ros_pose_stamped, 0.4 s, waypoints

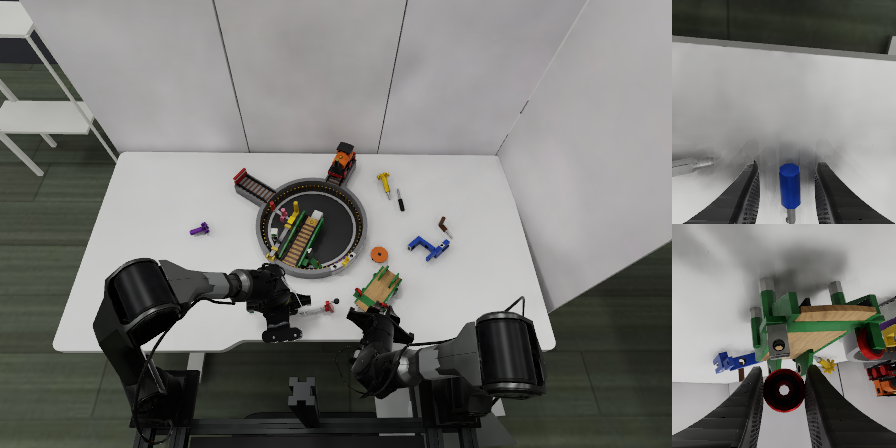R 171 -159 87, 74 -19 -65, 35 93 14, 23. L 187 75 16, 9 2 -100, -13 99 1, 29. Camera -106 -36 939, 51 -2 -86, 1 -100 3
right_pose: {position: {x: 0.1709, y: -0.1595, z: 0.0874}, orientation: {x: 0.193, y: 0.887, z: -0.015, w: 0.419}}
right_gripper: {position: 0.0227}
left_pose: {position: {x: 0.1873, y: 0.0750, z: 0.0158}, orientation: {x: -0.063, y: 0.997, z: 0.006, w: 0.045}}
left_gripper: {position: 0.0295}

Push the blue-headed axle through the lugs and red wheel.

right_pose: {position: {x: 0.1709, y: -0.1594, z: 0.0874}, orientation: {x: 0.193, y: 0.887, z: -0.014, w: 0.418}}
right_gripper: {position: 0.0000}
left_pose: {position: {x: 0.1893, y: 0.0771, z: 0.0145}, orientation: {x: -0.073, y: 0.996, z: 0.006, w: 0.044}}
left_gripper: {position: 0.0288}
